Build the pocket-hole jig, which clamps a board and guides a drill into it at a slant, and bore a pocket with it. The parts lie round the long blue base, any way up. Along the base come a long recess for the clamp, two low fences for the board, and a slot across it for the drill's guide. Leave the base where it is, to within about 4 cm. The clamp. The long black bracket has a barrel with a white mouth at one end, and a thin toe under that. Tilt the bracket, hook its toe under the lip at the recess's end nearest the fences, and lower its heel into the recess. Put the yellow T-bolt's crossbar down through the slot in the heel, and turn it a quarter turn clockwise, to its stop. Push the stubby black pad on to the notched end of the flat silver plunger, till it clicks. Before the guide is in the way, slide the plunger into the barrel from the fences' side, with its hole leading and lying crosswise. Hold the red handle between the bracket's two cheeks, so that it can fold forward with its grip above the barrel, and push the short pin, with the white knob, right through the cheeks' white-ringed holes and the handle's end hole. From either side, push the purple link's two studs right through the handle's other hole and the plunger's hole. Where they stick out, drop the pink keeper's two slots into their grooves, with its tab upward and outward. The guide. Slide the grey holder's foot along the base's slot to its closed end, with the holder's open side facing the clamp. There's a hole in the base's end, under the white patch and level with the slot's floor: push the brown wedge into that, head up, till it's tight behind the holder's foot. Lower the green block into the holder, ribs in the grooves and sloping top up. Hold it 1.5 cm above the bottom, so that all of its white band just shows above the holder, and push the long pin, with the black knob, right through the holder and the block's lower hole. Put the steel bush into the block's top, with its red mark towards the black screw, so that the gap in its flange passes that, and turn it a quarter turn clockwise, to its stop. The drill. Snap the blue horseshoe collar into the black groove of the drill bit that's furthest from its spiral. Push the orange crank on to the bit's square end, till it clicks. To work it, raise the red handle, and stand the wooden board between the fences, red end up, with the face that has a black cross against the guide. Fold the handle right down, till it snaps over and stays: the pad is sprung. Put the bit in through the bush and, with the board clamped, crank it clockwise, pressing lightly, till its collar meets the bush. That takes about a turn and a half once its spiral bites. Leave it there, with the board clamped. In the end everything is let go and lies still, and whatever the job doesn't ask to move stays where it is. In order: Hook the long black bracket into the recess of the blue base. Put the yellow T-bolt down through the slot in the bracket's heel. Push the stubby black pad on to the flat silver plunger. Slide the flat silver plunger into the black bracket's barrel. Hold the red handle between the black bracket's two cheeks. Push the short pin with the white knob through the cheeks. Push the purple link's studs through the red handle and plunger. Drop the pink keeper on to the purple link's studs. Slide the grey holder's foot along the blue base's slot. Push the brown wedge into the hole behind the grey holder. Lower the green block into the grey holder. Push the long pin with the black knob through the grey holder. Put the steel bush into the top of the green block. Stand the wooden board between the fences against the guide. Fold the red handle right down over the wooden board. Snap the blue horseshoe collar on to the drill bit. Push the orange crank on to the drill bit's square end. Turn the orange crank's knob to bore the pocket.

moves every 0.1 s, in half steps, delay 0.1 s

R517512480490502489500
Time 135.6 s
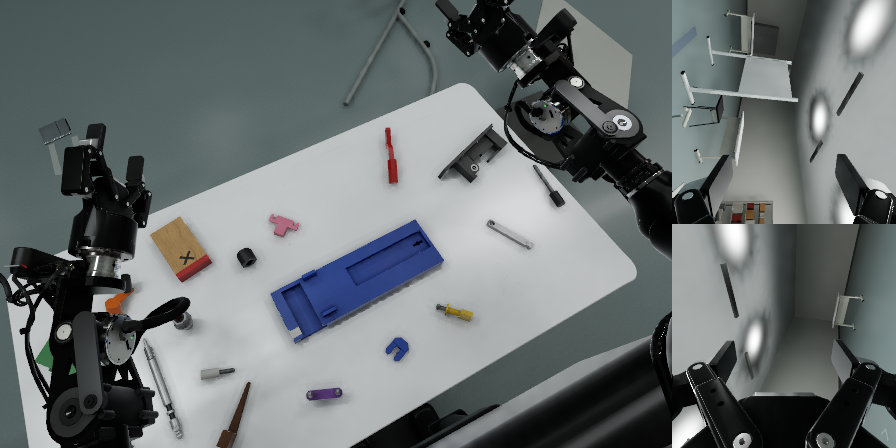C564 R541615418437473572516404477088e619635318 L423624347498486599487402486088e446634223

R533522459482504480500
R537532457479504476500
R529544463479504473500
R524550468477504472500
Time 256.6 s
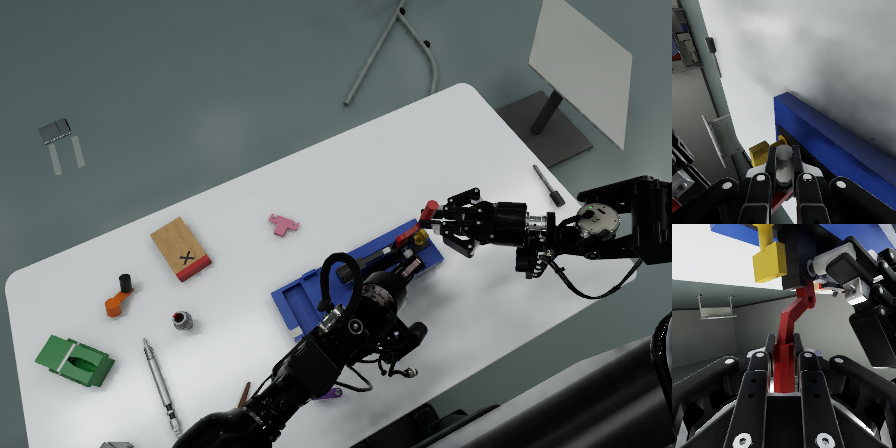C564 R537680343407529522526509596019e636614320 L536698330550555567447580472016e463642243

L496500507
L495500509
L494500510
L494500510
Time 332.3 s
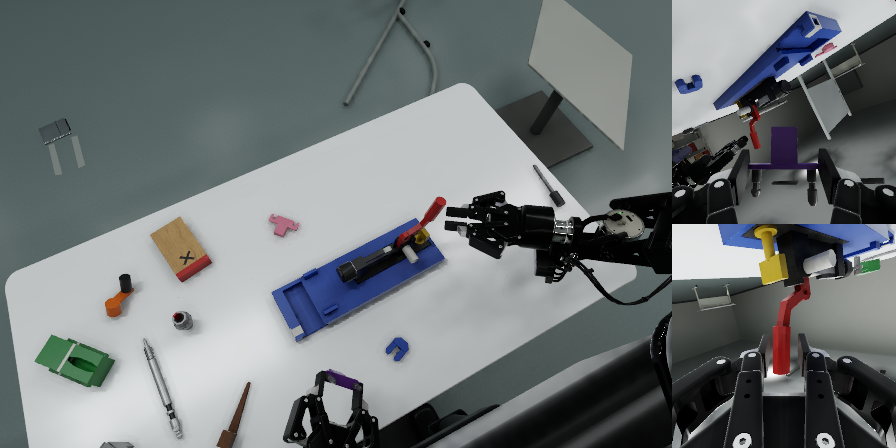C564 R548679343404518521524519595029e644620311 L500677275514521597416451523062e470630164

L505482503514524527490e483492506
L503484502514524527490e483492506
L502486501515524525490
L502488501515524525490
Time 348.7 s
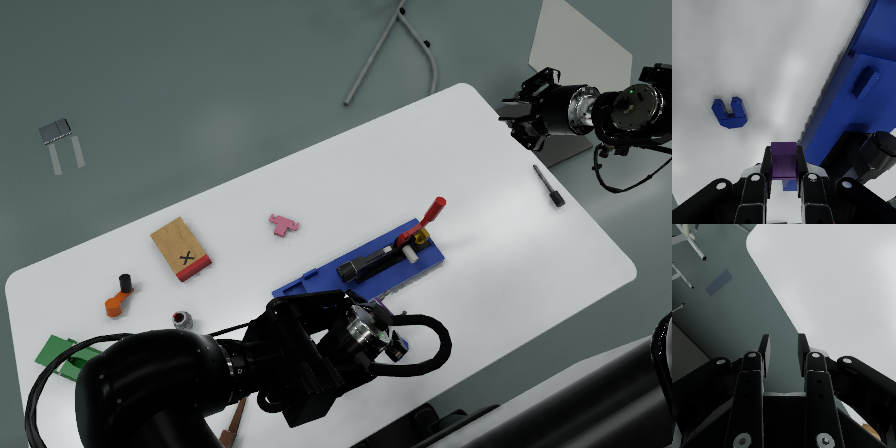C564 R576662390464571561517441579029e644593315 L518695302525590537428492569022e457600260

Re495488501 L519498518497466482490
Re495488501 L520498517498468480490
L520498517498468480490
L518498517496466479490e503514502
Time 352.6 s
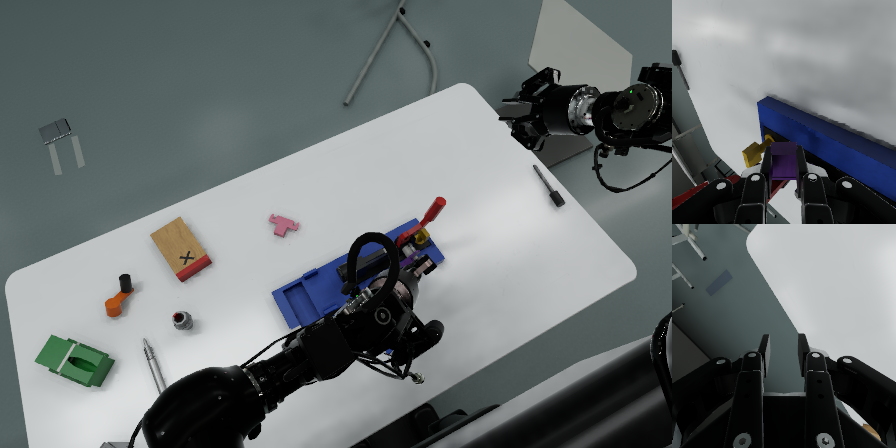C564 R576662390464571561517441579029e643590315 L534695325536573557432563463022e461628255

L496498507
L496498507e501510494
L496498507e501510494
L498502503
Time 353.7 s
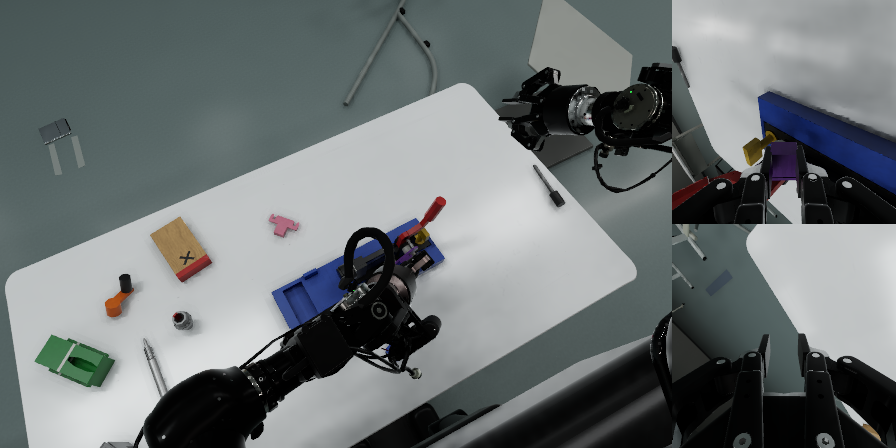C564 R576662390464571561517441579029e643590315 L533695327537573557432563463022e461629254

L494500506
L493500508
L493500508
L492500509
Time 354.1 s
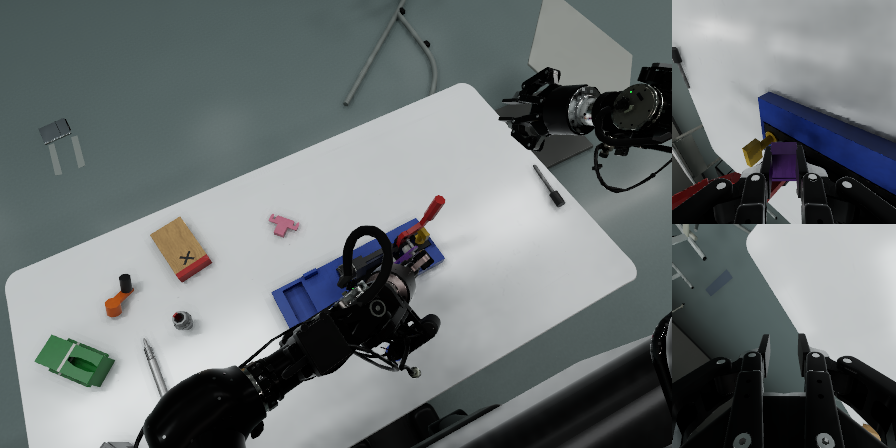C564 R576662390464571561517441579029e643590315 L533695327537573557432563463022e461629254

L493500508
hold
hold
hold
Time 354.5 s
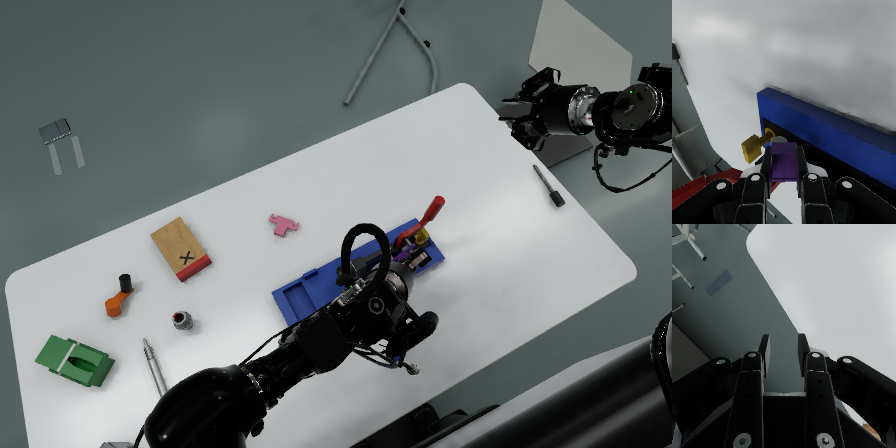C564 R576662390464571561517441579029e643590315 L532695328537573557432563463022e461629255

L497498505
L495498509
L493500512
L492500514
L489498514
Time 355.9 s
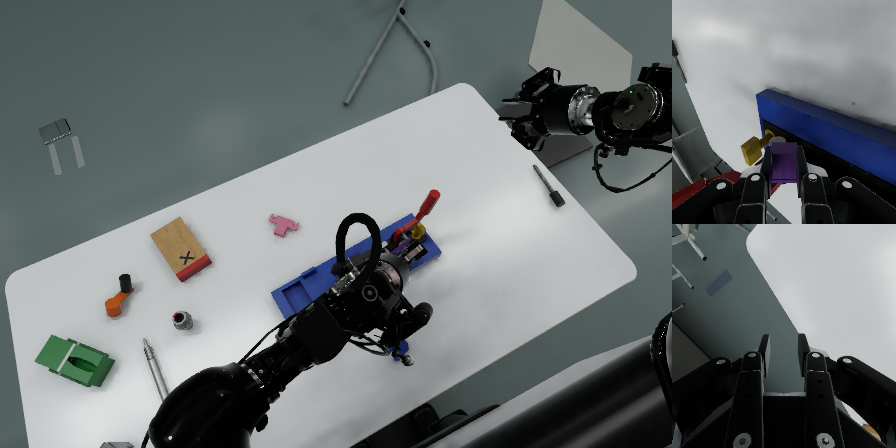C564 R576662390464571561517441579029e643590315 L531695331538574556432563463022e462630254

L491498507
L491498507
L491498507
L491498507
L491498507
L491498507
L491498507
L494496506
L496496502501496498490
L496494502
L495494504
L495496504
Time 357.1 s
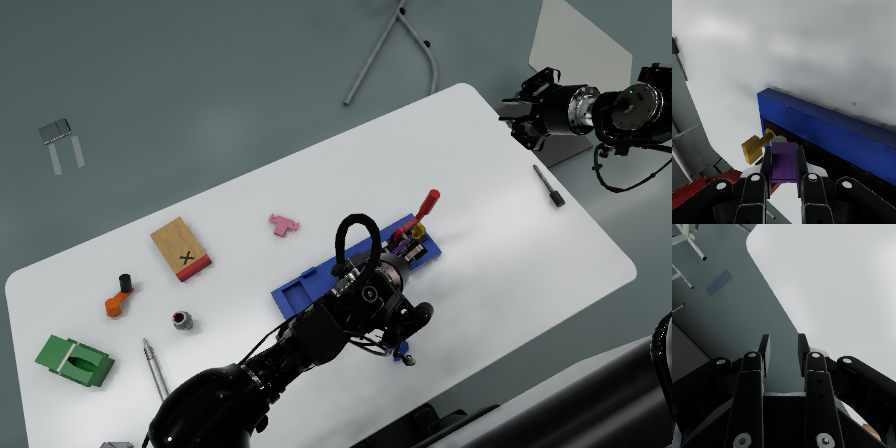C564 R576662390464571561517441579029e643590315 L531695331537573557433564462022e462630254

L494496506
L494496506
L495496504
L495496504
L495496504
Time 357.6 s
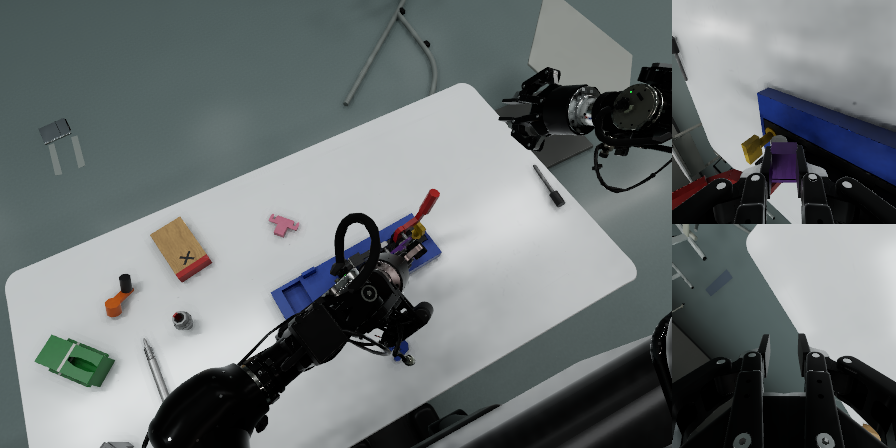C564 R576662390464571561517441579029e643590315 L531695331537573557433564462022e462630254

L498498503
hold
hold
hold
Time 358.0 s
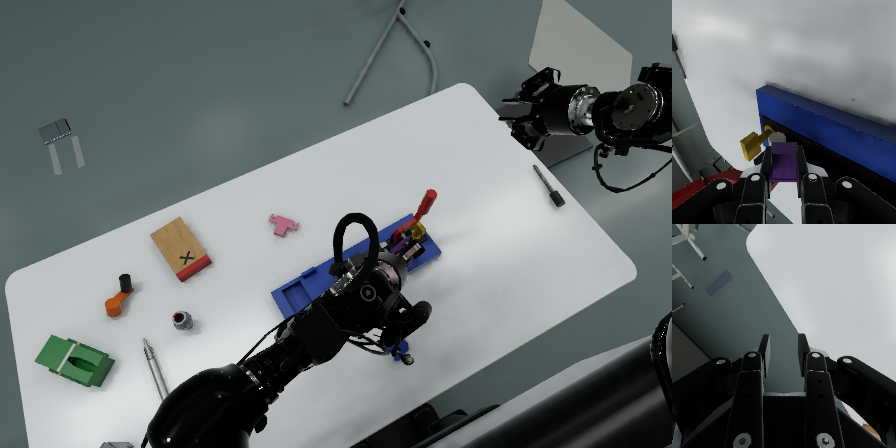C564 R576662390464571561517441579029e643590315 L530695332537573557433563462022e462630254

hold
L501498503
L500498504498500499490
L500498504
L500500504
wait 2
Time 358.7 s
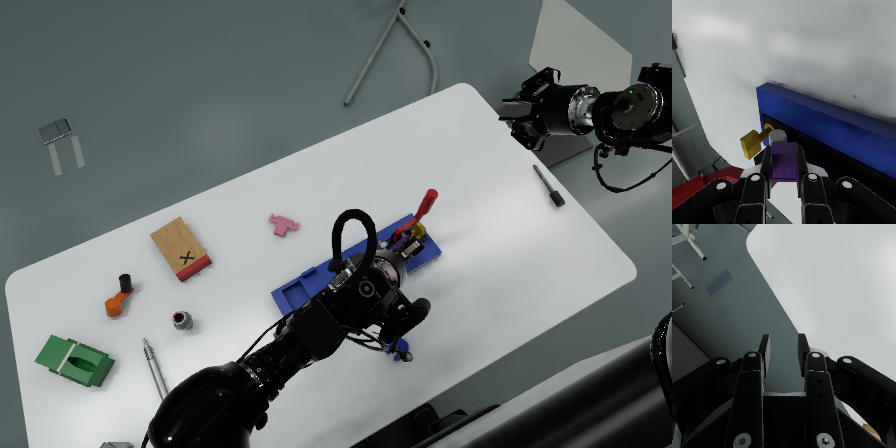C564 R576662390464571561517441579029e643590315 L530695332537574557433563461022e462630255

hold
hold
L497500505
L495500509
L492500509
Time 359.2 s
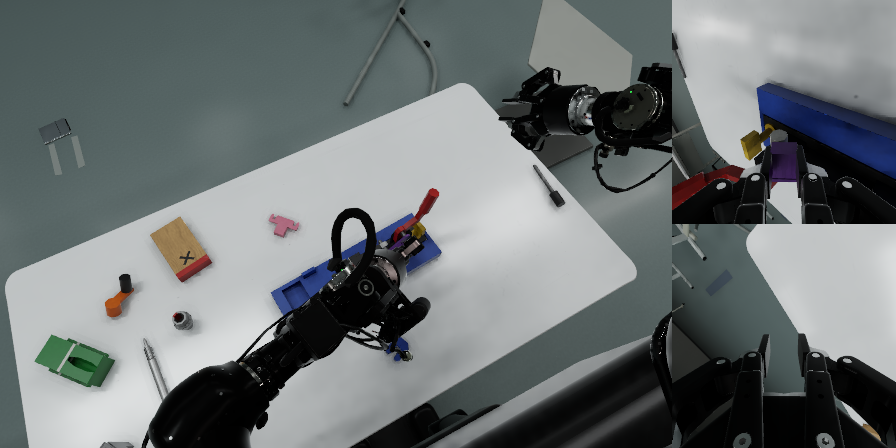C564 R576662390464571561517441579029e643590315 L530695333538574556433564461022e462630255

L492500509
L493500508
L494500506
L496500502
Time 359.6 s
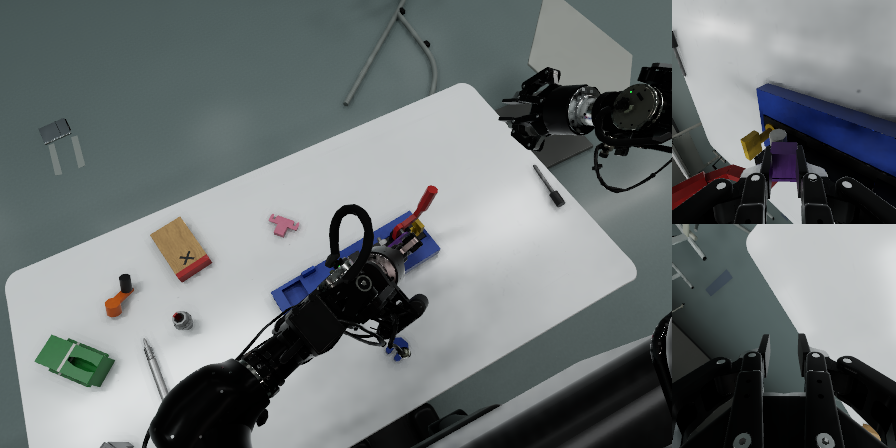C564 R576662390464571561517441579029e643590315 L529695334538574556433564461022e463630255

L496500502
L496500502
L496500502
L496500502e500508496
Le500508496
L503502495
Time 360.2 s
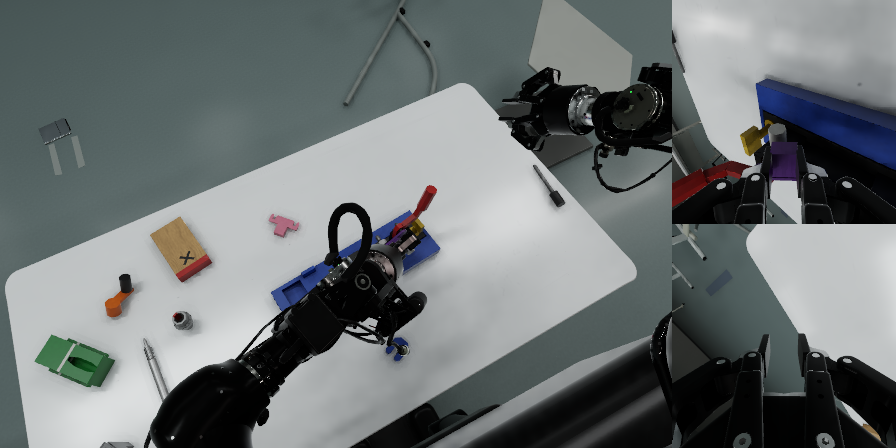C564 R576662390464571561517441579029e643590315 L528694335537573557433564461022e463630255

L504502493
L503502495
L502502497
hold
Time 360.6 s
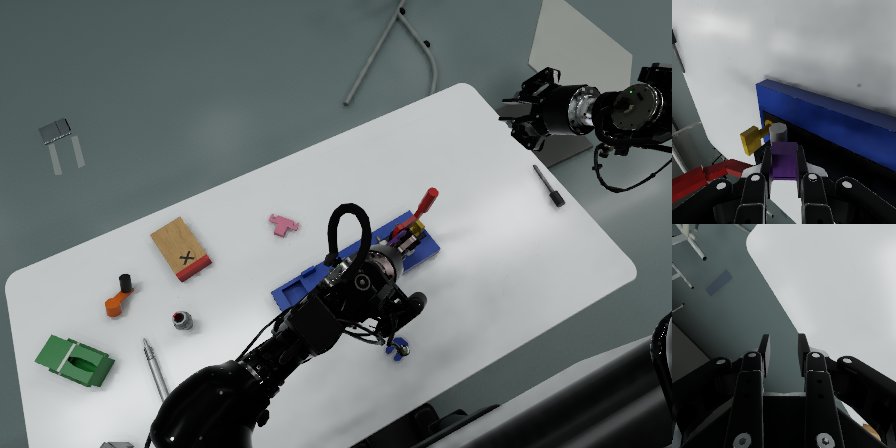C564 R576662390464571561517441579029e643590315 L528694335537573557433564461022e463630255

hold
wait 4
L500500500500502500514
L500500500500502500511
L499500502500500500509
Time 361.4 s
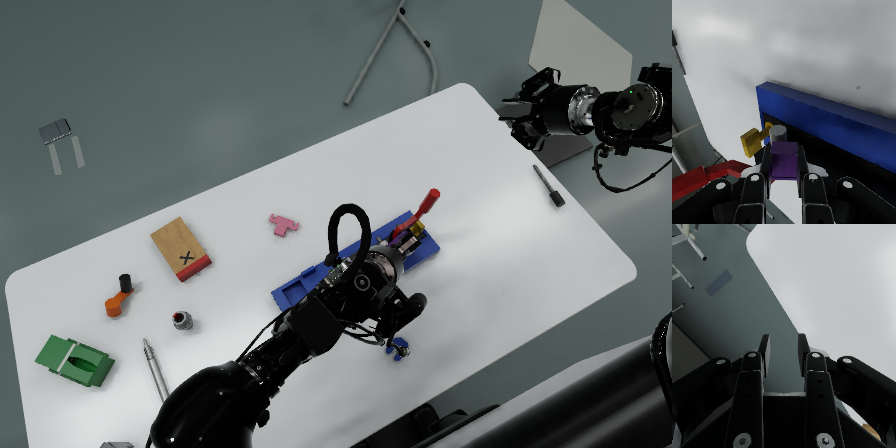C564 R576662390464571561517441579029e643590315 L529694334538574556433564462031e463630255

hold
hold
hold
L498500503499498502500
L499500506500496504500
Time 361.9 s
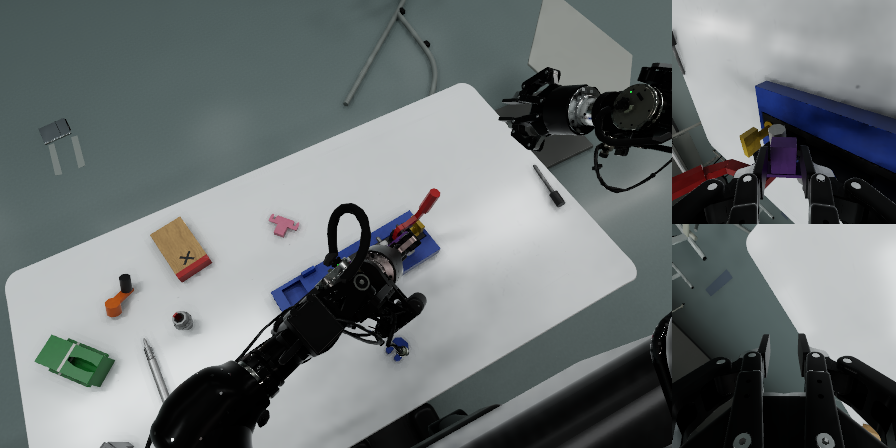C564 R576662390464571561517441579029e643590315 L528695335537574556433563461032e463630255

L498500508500496504500
L499500506500496504500
L496500507
L499500506
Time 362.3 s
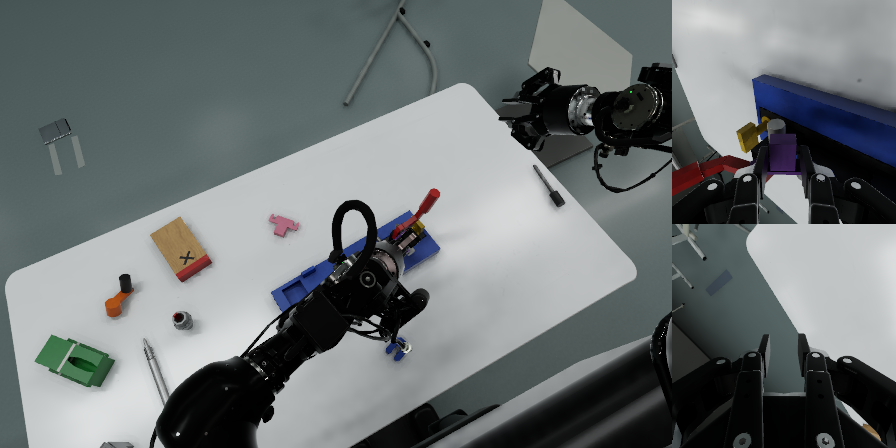C564 R576662390464571561517441579029e643590315 L528694336533575557433561459032e464630256

L496500507
L497498505
L498498503
hold
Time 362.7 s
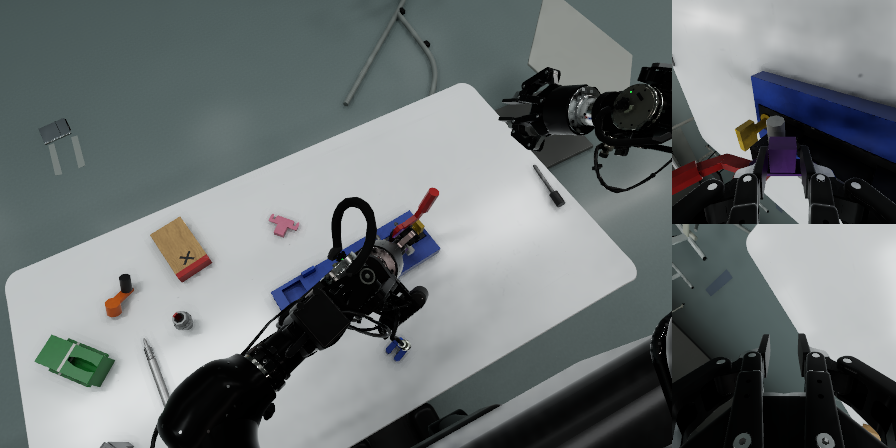C564 R576662390464571561517441579029e643590315 L527695337533575557432561459032e464630256

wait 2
L500490493
L499484483
L486460473502502501500
L474442466503504502500
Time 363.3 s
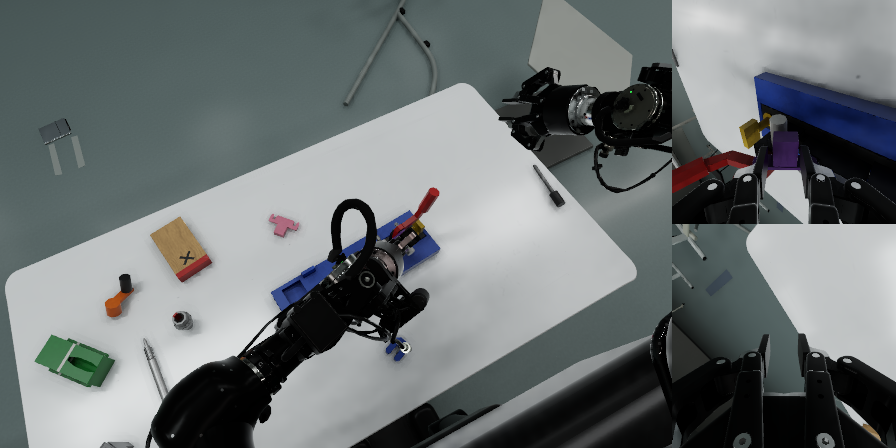C564 R576662390464571561517441579029e643590315 L526691333533575557432561459032e460628254

L448432481512510512514
L430436493521516519514
L420452501524518521509
L423472501520518521500
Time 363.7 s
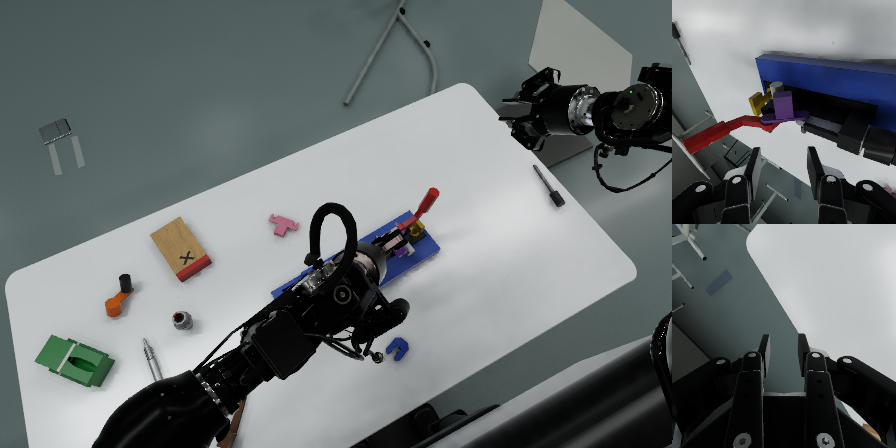C564 R576662390464571561517441579029e643590315 L515678331532571563422558475045e451621249

L449488500512510514500
L450496503514510515500
L441500502518516520500e475466476
L450504498510508515500e481468484
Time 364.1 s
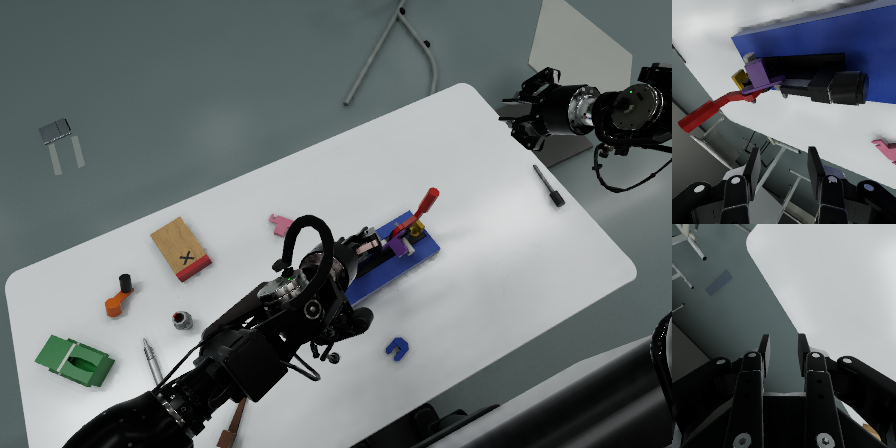C564 R576662390464571561517441579029e643590315 L504676332530566568414550490045e445616243

L449506504511508516500
L440512506518514520500
L448516502511506516500
L453524500510506515500
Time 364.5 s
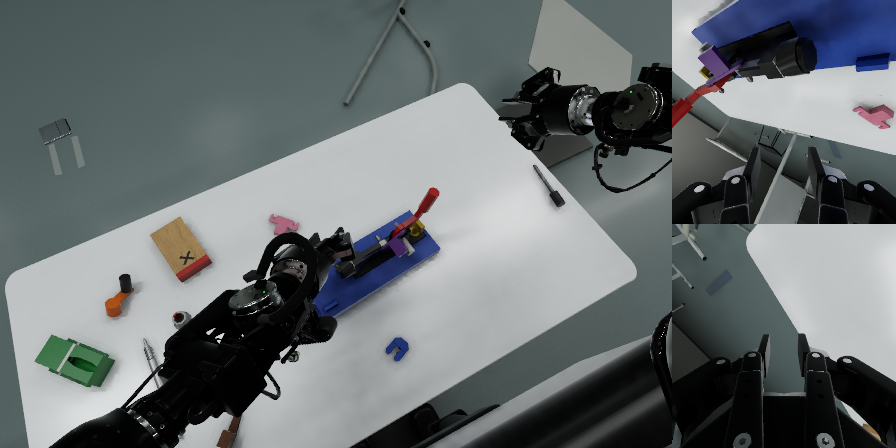C564 R576662390464571561517441579029e643590315 L493678333527563573408540499045e442612239

L446528505516512521500
L449528500509508517500
L454532503508506514500
L448538509514510520500
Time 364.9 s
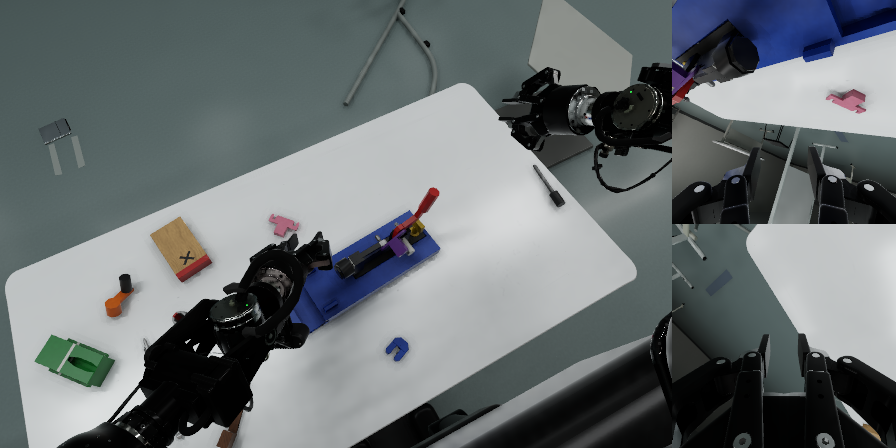C564 R576662390464571561517441579029e643590315 L484681335525558577404528510045e441613237

L452542502510508518500
L459546503510508515500
L457550509510508518500
L456556507509506517500
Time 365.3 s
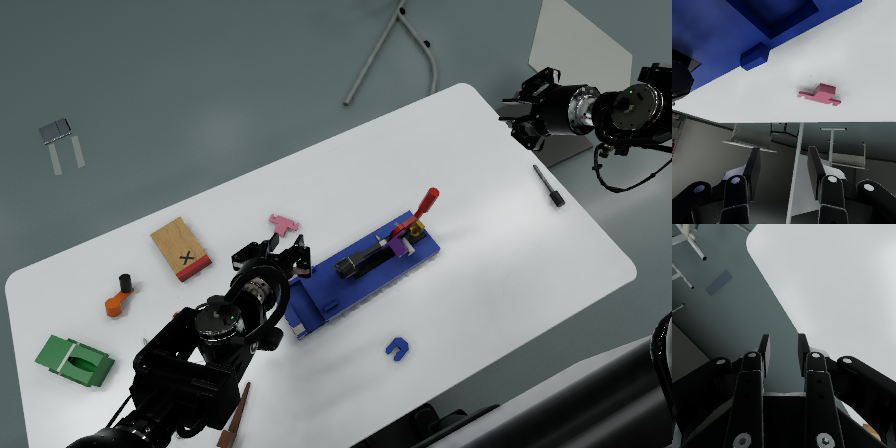C564 R576662390464571561517441579029e643590315 L474690338522554581403513518045e442616237

L476534505506504510500
L485532505503502507500
L491530511503504507500
L489534510501502505500
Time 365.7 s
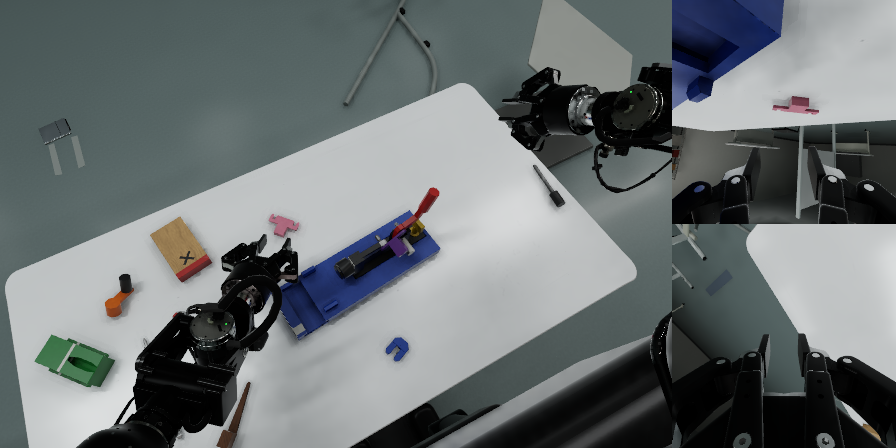C564 R576662390464571561517441579029e643590315 L469696340521552583402505521045e444621239

L492526509502502504500
L494522506502502504500
L496520502
L498518503501502503500
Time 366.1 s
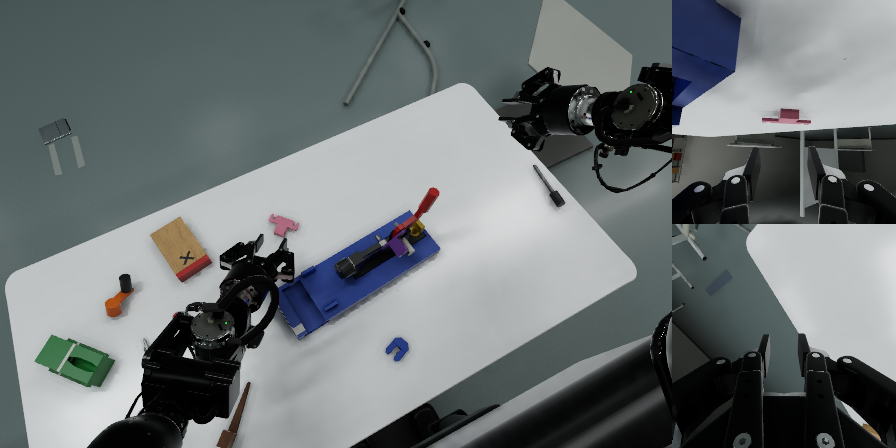C564 R576662390464571561517441579029e643590315 L468699342520551583403503522045e447624241

L498518503
L496518502501502503500
L496516502
L500510500
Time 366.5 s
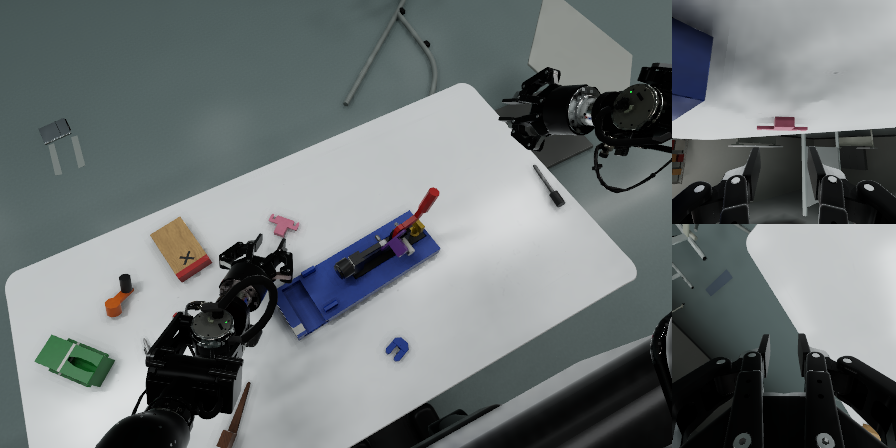C564 R576662390464571561517441579029e643590315 L466702343520551584403501523045e449626242

L503506499
L502504497
L502504497
L502504497
L502504497
L501504498
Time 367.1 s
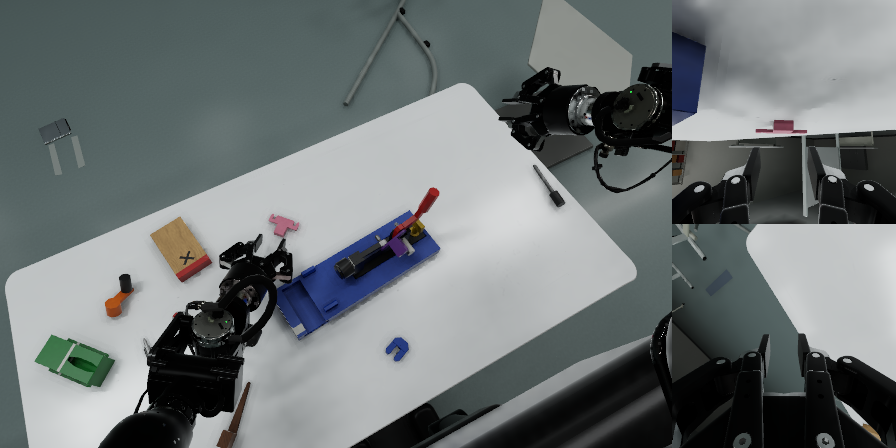C564 R576662390464571561517441579029e643590315 L467702343521551584403501524045e449626243

hold
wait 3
L505510515
L508516526
L511516528
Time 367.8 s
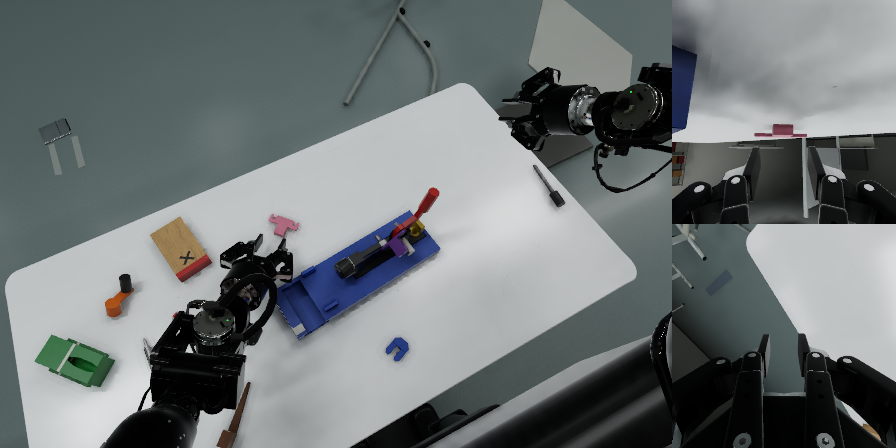C564 R576662390464571561517441579029e643590315 L467704345521551583403500524045e451628244

L505512519
L504510516
L502508515
L505508515
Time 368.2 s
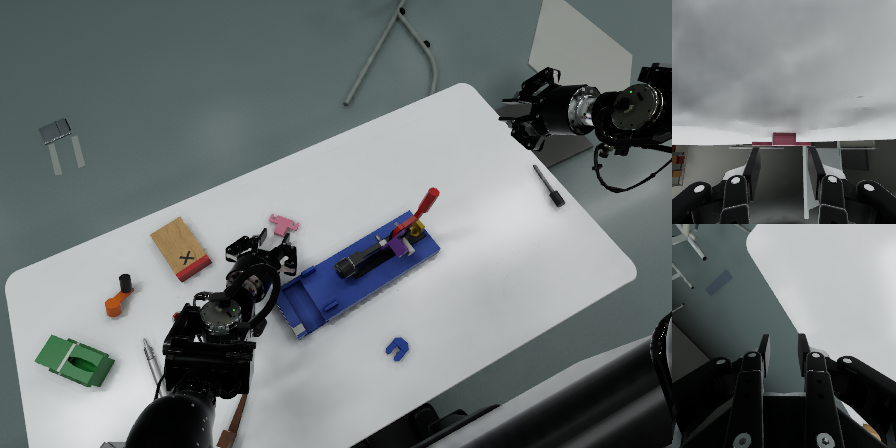C564 R576662390464571561517441579029e643590315 L468706349521551583403500524045e456631248

L504508514
L504508514
L502508513
L501506510
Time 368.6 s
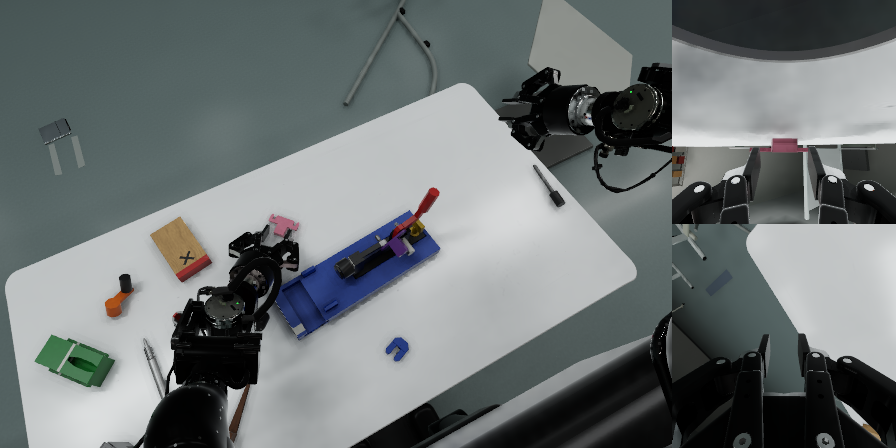C564 R576662390464571561517441579029e643590315 L469708352521551583403500524045e459633250

L501502505
hold
hold
hold
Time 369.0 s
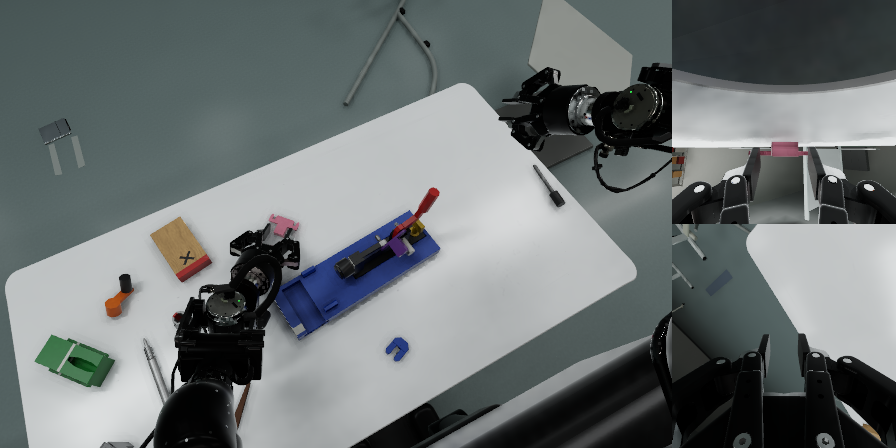C564 R576662390464571561517441579029e643590315 L469709352521551583403500524045e461633251

L500500500502500501460
L500500500502500501460
L500500500499500502468
L500500500499500502478
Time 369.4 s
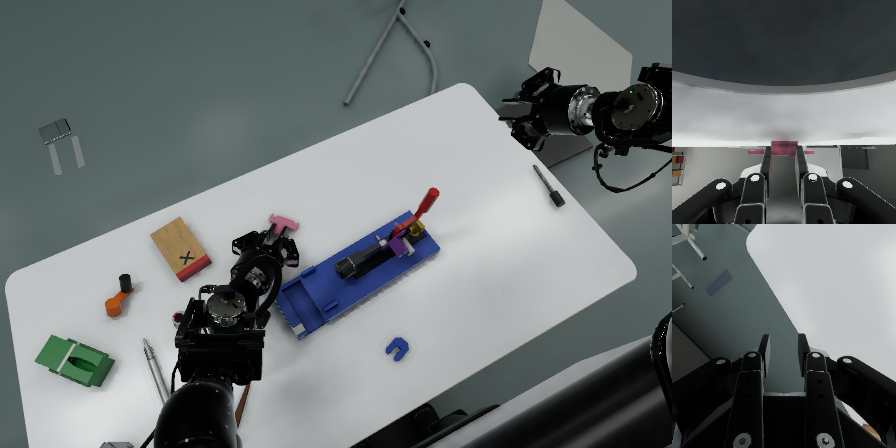C564 R576662390464571561517441579029e643590315 L469708352520551584403500523022e461633251

L501500498500500500478
L498500499500500500478
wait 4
L500486500
L500470500
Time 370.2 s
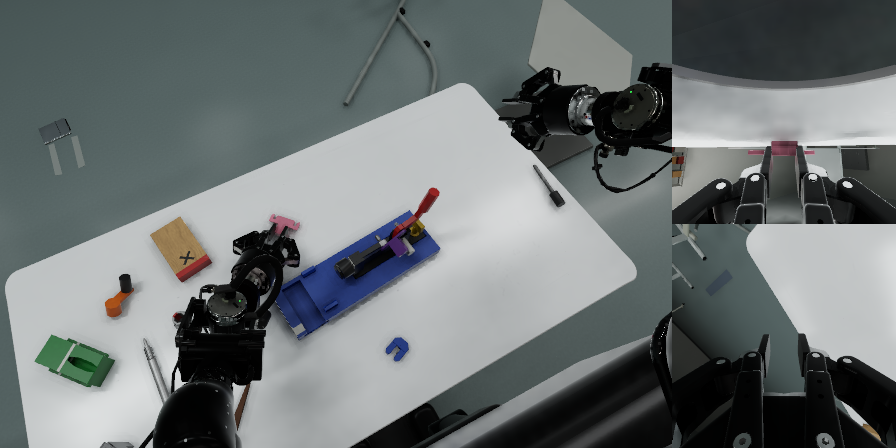C564 R576662390464571561517441579029e643590315 L469708352520551583403500523022e459632250

L501458503
L500458504
L501474503
L501488503
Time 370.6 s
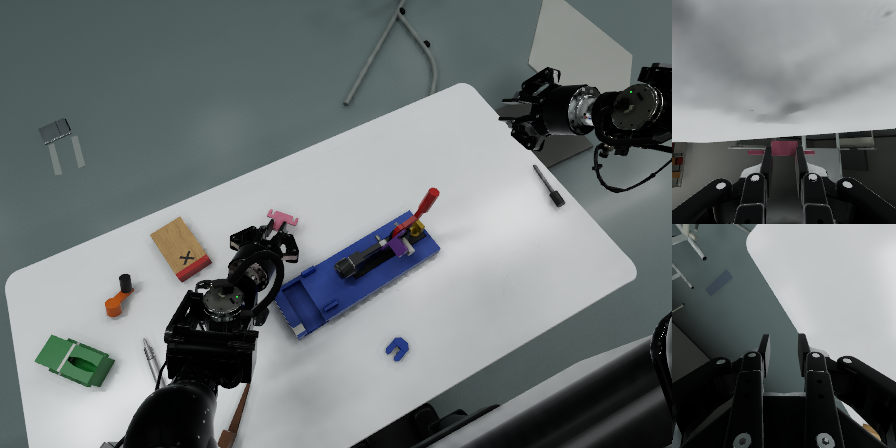C564 R576662390464571561517441579029e643590315 L469701352520551583403500523022e455628249

L502496501
L502496501
L502496501
L502496504
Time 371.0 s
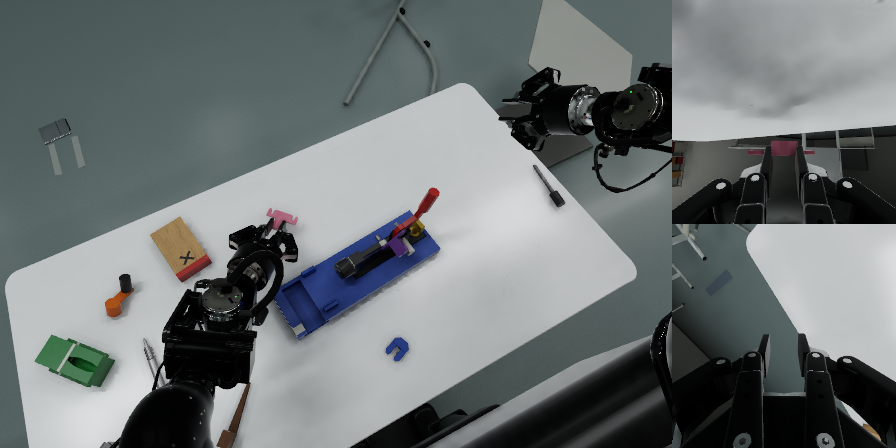C564 R576662390464571561517441579029e643590315 L469701352520551583403500524022e455627249

hold
hold
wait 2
L513478498505510512490
L523454497506518525490
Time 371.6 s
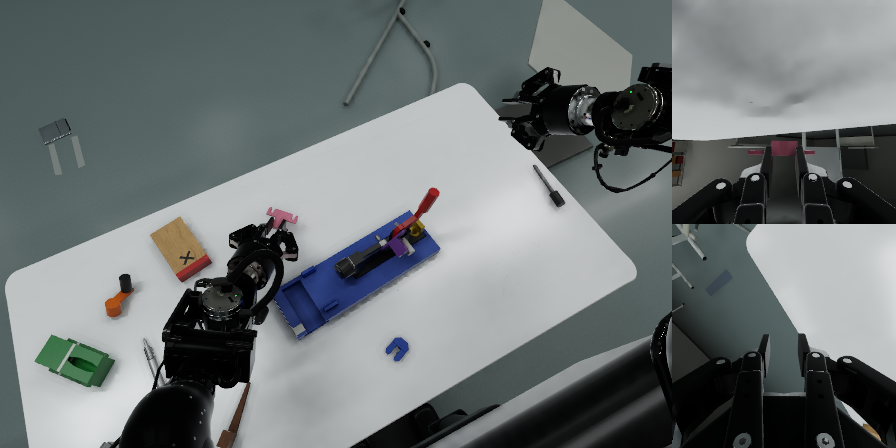C564 R576662390464571561517441579029e643590315 L470700352521551583403497526022e454626249

L525454496508522530490
L525466496508524530490
L528476496506524529490
L527476497509522528490
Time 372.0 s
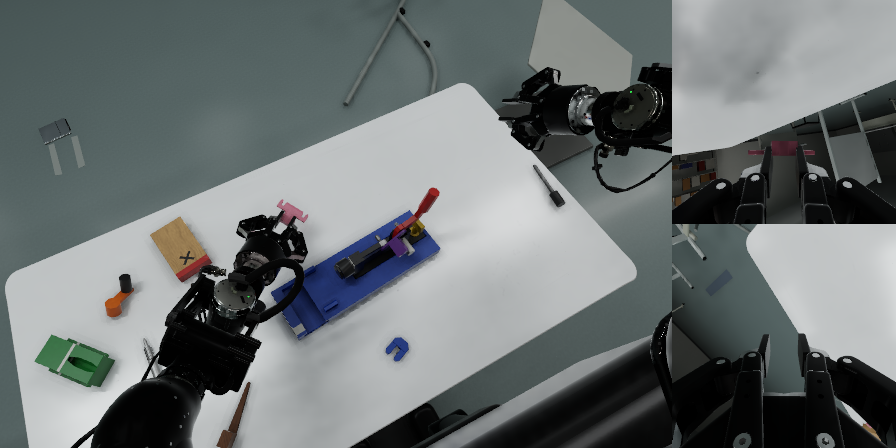C564 R576662390464571561517441579029e643590315 L476692351523552582412475541022e451619250

L528480496508522530490
L528484496508524530490
L528482496508524530490
L528484496508522530490
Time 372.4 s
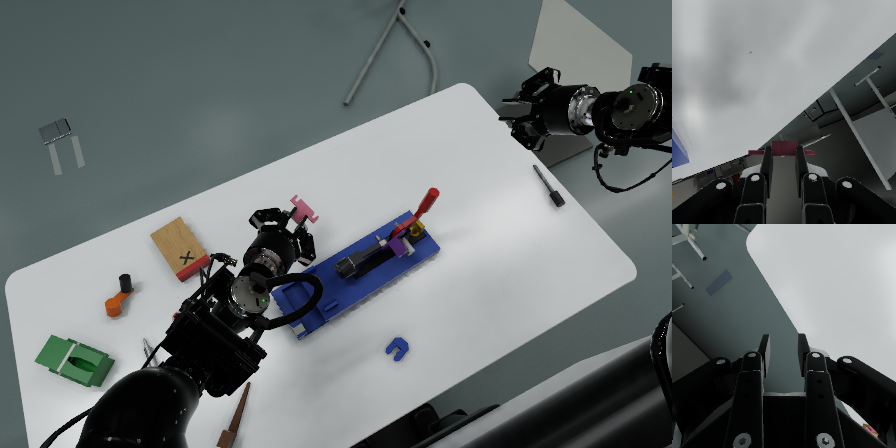C564 R576662390464571561517441579029e643590315 L482689350526552581428455552022e451614252

L531486495508522530490
L531486495508524530490
L534488494506524529490e503484507
L531488495506524529490e505486508
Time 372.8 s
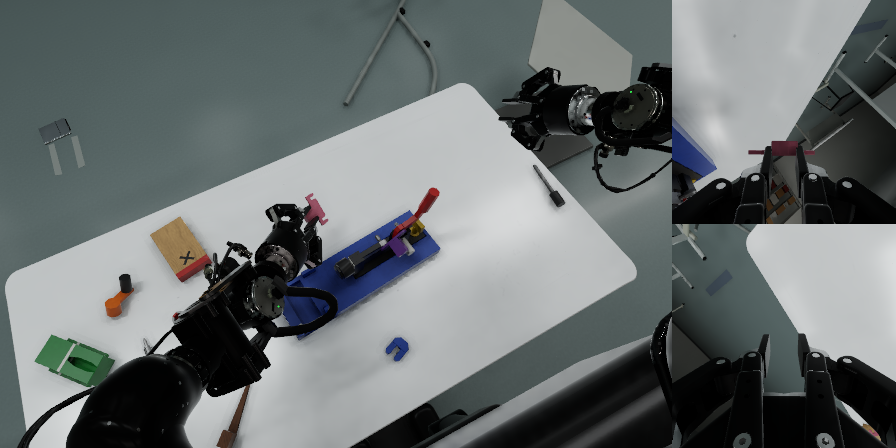C564 R576662390464571561517441579029e643590315 L488686349527554580449438560022e452609254

L534488494509524528490
L532490493508522530490
L535492493506522529490
L534490494508524530490
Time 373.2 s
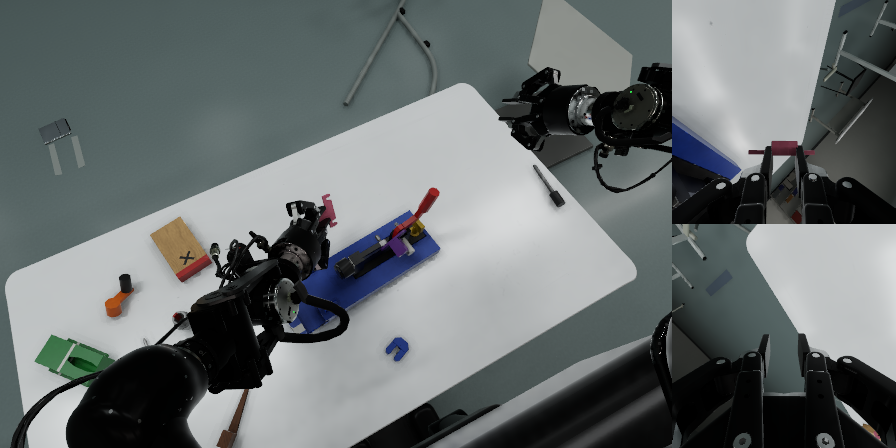C564 R576662390464571561517441579029e643590315 L494684348528556578474426562022e454605257

L532492493508524530490
L533492492508524530490
L535492493508524530490
L535494493508524530490
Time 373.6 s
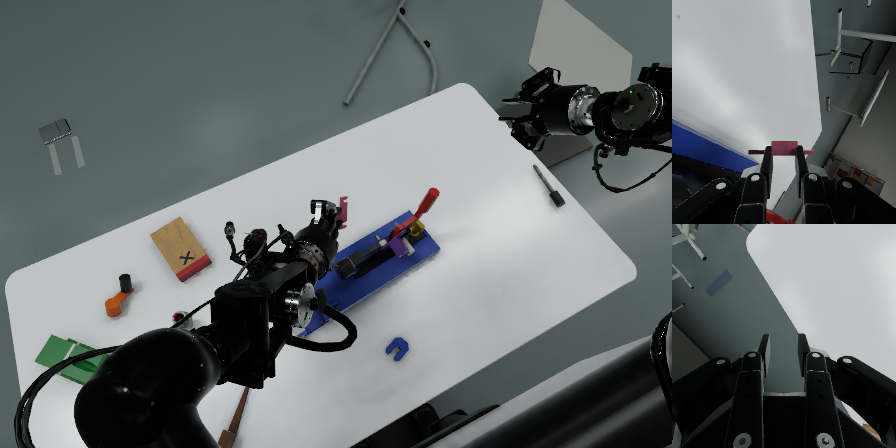C564 R576662390464571561517441579029e643590315 L500683347529558576501420560022e457601260

L536496491508524530490
L536496491506524529490
L537498489507524527490
L535498488508524530490
